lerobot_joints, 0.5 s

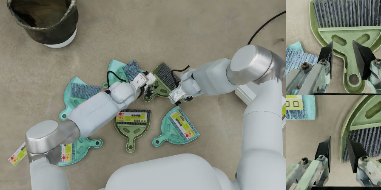R joints 12 68 -118 70 31 -14 -14, 420 -214 35, 13 7 -99, 91 39 15, 23. L joints 16 -77 64 -56 -50 20 4, 484 -112 63, 30 -52 -80, -88 -47 -3, 28. Camera 88 22 1473, 25 -5 -97, -20 -98 0
{"right_j1.pos": 12.5, "right_j2.pos": 67.6, "right_j3.pos": -118.2, "right_j4.pos": 70.0, "right_j5.pos": 30.7, "right_j6.pos": -14.4, "right_j7.pos": -13.9, "right_grip.pos": 23, "left_j1.pos": 15.6, "left_j2.pos": -76.8, "left_j3.pos": 64.0, "left_j4.pos": -55.8, "left_j5.pos": -50.2, "left_j6.pos": 20.3, "left_j7.pos": 4.4, "left_grip.pos": 28}

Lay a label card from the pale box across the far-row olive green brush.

{"right_j1.pos": 26.1, "right_j2.pos": 53.3, "right_j3.pos": -126.0, "right_j4.pos": 83.2, "right_j5.pos": 23.9, "right_j6.pos": -7.6, "right_j7.pos": -15.1, "right_grip.pos": 56, "left_j1.pos": 4.4, "left_j2.pos": -67.6, "left_j3.pos": 69.1, "left_j4.pos": -56.0, "left_j5.pos": -41.4, "left_j6.pos": 22.9, "left_j7.pos": 25.8, "left_grip.pos": 29}
